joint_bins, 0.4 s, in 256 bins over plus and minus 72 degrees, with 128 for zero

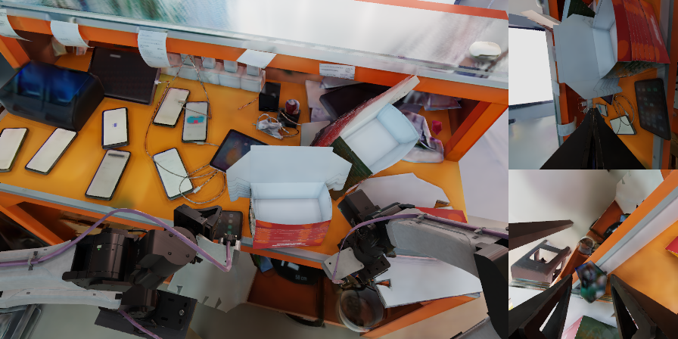R joints 38 98 48 -40 0 -92, 202 -151 18, -1 -1 -100, 76 65 -1, 51. L joints -72 25 28 -37 -47 59, 172 178 226, 87 -32 -38, -39 5 -92, 0. Camera -97 37 812, 54 12 -83, 22 -97 0

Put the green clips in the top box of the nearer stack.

128 128 128 128 128 128 127 128 128 128 128 128 128 0
